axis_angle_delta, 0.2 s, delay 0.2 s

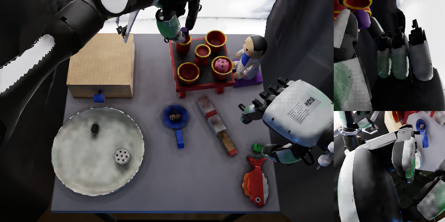R 364 -173 129, -20 69 -69, -76 -55 -33, 51, tips 36 108 76, 38 32 83, 11 74 12, 24 73 -4, 37 72 -19. L 586 -42 141, -38 -67 -64, 87 -50 0, 19, tips 50 -96 59, 49 -52 62, 29 -76 1, 46 -71 -7, 57 -73 -27. Camera 149 0 702, 41 0 -91, 0 -100 0

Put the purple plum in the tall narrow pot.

right position: 0.0 0.0 0.0; rotation: -0.09 0.97 0.23 0.1; gripper: 5.5; thumb: 0.0 0.0 0.0; index: 0.0 0.1 0.0
left position: 0.0 0.0 -1.2; rotation: -0.55 0.62 0.56 0.6; gripper: 1.0; thumb: 0.0 0.0 0.0
